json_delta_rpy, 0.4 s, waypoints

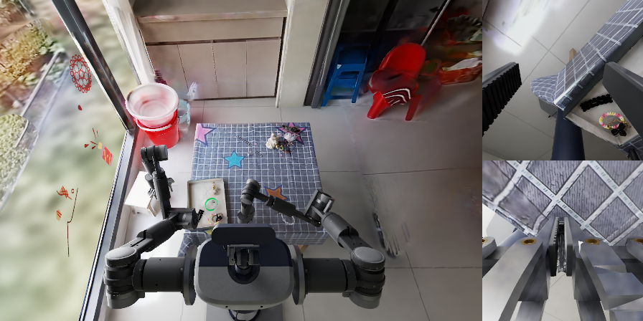R 328 -9 19, 0 1 -100, 65 -76 -1, 6. L 446 413 159, -9 -1 -100, 66 -75 -5, 74. Camera -157 -2 1401, 55 1 -84, 0 -100 -1

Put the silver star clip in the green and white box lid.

{"right": {"position": {"x": -0.5, "y": -1.4, "z": 17.7}, "rotation": {"roll": 0.0, "pitch": 0.1, "yaw": -0.1}, "grip": 0.00}, "left": {"rotation": {"roll": 0.0, "pitch": -0.1, "yaw": -0.1}, "grip": 0.98}}
